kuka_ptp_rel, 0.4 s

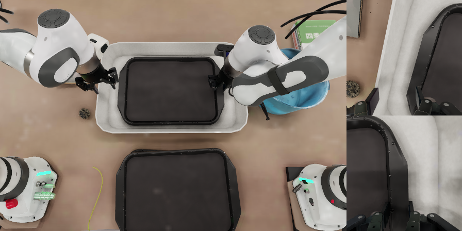R joints 24 21 17 -139 -2 164 41, 369 -177 25, 0 11 -99, 2 -99 -11, 34. L joints -23 0 -15 -152 -9 150 -47, 325 267 100, -6 -5 -100, 30 -95 3, 62. Camera 1 3 860, 28 1 -96, 2 -100 0

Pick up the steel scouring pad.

R: PTP_REL {A1 0.09, A2 0.02, A3 -0.01, A4 0.04, A5 -0.02, A6 -0.01, A7 0.10}
R: GRIP(0.0)
L: PTP_REL {A1 1.61, A2 -7.87, A3 2.47, A4 -8.56, A5 -10.10, A6 -1.43, A7 -2.63}
L: GRIP(61.9)
